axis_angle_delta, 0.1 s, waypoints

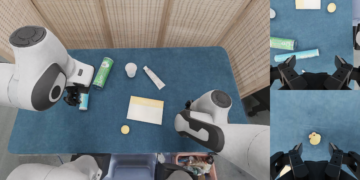R 346 -258 79, 0 1 -100, -97 -24 0, 58. L 331 249 320, 0 2 -100, -100 3 0, 85. Camera 158 1 878, 35 6 -93, 15 -99 -1

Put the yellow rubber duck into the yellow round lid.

right position: 0.2 -0.1 -0.9; rotation: -0.93 -0.28 0.25 0.4; gripper: 5.8
